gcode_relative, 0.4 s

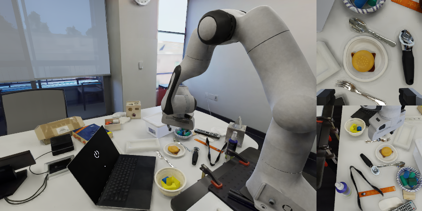R 522 -62 172, 3 0 -100, -88 -48 -2, 75. Camera -84 572 651, 74 -58 -34, -61 -79 3

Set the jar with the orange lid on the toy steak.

G91 G1 X-0.8 Y0.2 Z1.6 A-0.1 B-0.2 C0.1 S78.0
